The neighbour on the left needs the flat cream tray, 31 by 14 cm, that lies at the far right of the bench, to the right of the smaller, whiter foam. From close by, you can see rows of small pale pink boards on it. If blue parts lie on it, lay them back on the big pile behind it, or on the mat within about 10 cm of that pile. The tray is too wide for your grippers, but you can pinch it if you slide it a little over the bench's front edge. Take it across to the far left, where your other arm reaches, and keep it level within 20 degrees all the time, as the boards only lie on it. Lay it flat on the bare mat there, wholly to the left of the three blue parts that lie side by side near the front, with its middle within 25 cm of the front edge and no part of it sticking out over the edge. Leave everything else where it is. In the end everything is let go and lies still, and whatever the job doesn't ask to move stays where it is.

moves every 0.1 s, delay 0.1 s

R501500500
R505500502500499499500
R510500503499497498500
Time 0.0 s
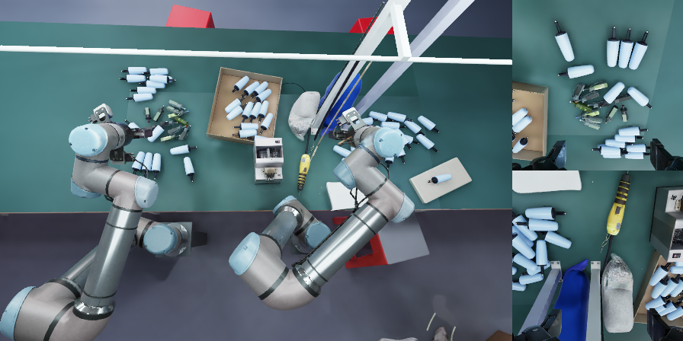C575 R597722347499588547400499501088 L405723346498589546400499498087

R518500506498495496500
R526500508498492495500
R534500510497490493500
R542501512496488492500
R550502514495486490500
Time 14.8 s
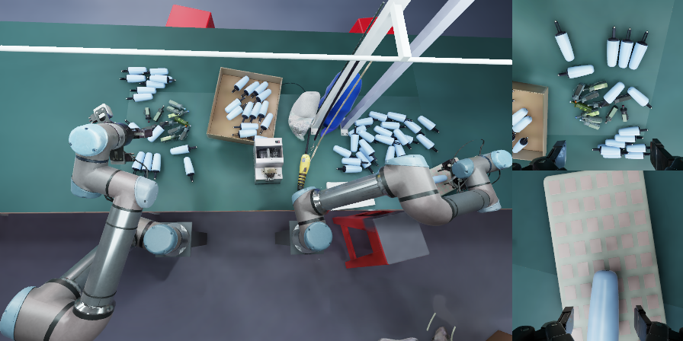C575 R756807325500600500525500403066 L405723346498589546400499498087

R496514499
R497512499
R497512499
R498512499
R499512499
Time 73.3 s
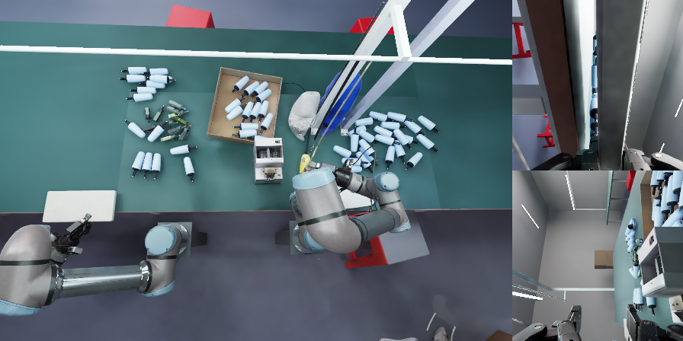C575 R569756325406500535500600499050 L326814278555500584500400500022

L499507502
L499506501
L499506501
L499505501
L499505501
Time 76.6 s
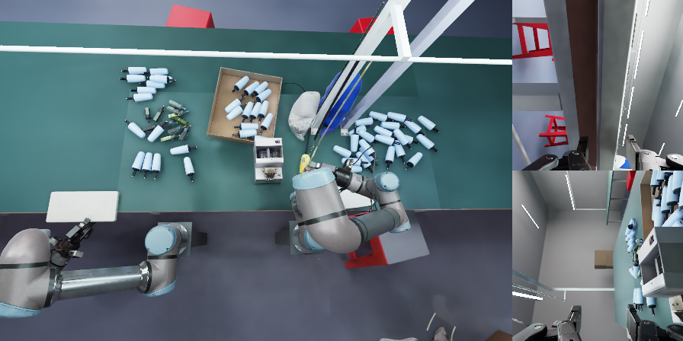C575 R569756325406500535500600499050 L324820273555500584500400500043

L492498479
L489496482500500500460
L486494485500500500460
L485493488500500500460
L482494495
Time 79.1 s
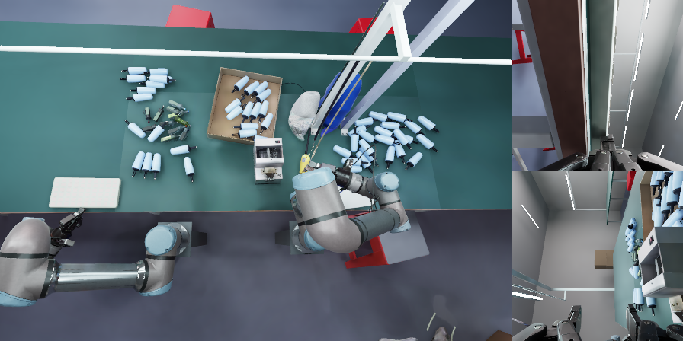C575 R569756325406500535500600499050 L314817287555499584499400500000

L497493494
L497492490
L495481484
L494472481
L493454476500500501540
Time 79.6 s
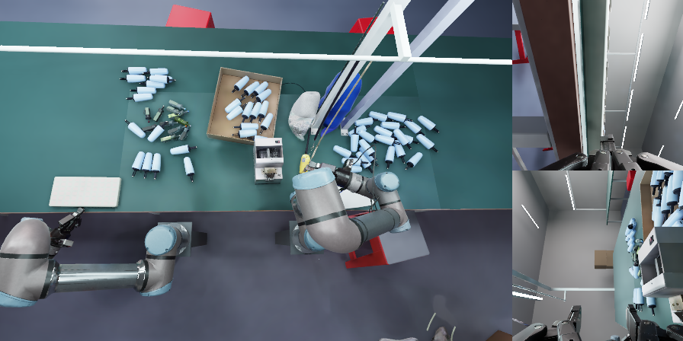C575 R569756325406500535500600499050 L313815285555499584499400500000

L492439472500500501540
L492435473500500501540
L492436474500500501540
L495452481500500500540
L497468487500500500540
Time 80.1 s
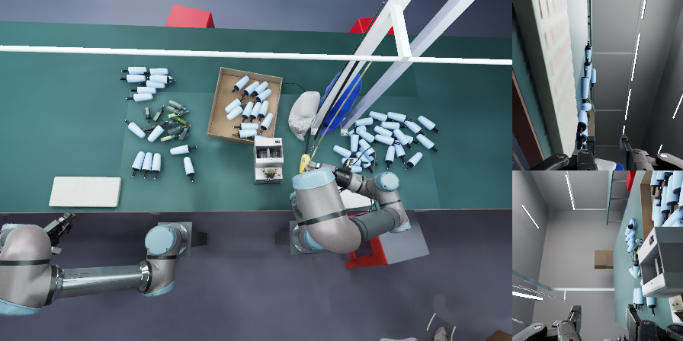C575 R569756325406500535500600499050 L311800278555500584500400500034

L498481493500500500540
L499490496500500500540
L500494498500500501533
L500497499500500501519
L500498499500500501508
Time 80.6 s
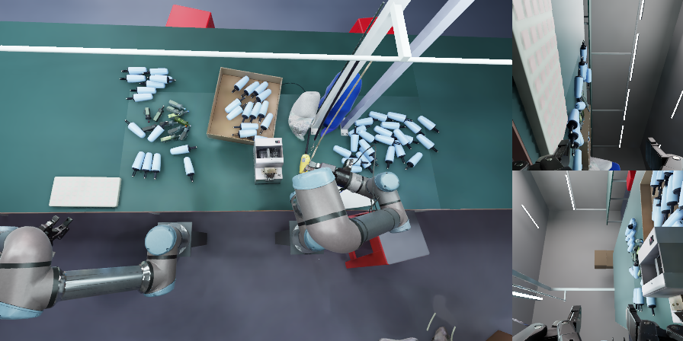C575 R569756325406500535500600499050 L311794276555499584500400500080

L500499499500500500506
hold
hold
hold
hold
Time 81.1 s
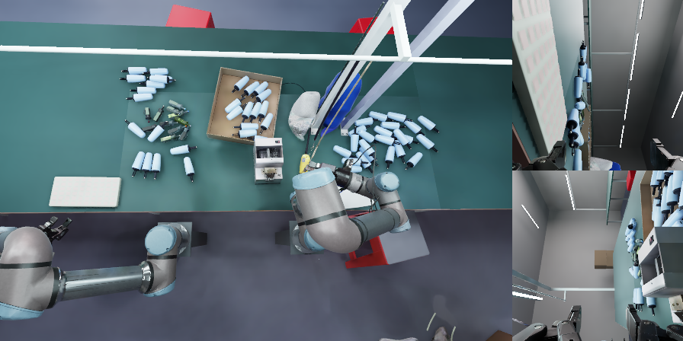C575 R569756325406500535500600499050 L311793275555500584500400500087

hold
hold
hold
hold
hold
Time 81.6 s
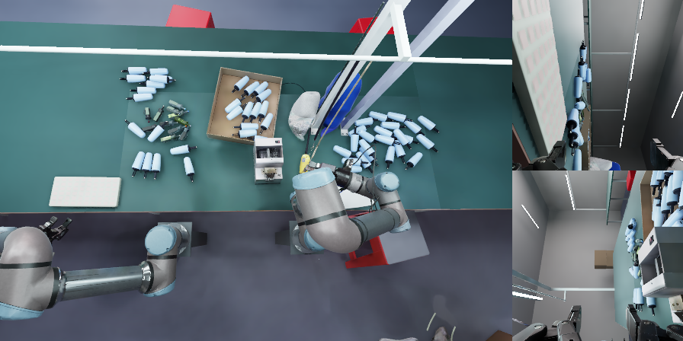C575 R569756325406500535500600499050 L311793275555500584500400500087

hold
hold
hold
hold
hold
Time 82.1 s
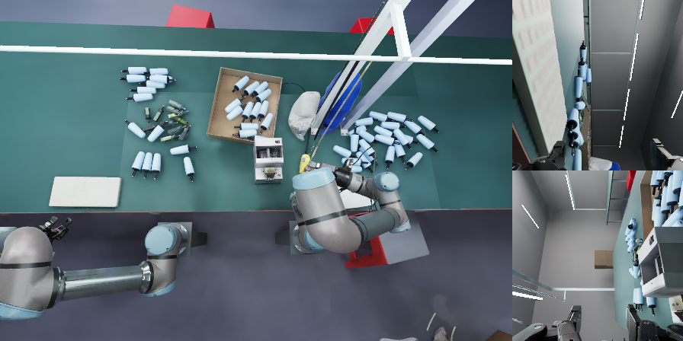C575 R569756325406500535500600499050 L311793275555499584500400500087

done
